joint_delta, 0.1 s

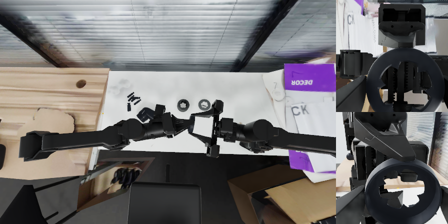R joints 20 36 16 19 0 0, 50 -14 236, 17 99 -1, 99 -17 0, 56. L joints -27 44 18 24 -1 -91, 52 -3 235, 18 -98 -2, 1 -2 100, 56. Camera -26 53 723, 24 4 -97, 1 -100 -3

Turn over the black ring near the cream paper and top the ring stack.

R499497499497499500527 L500500499502503495489
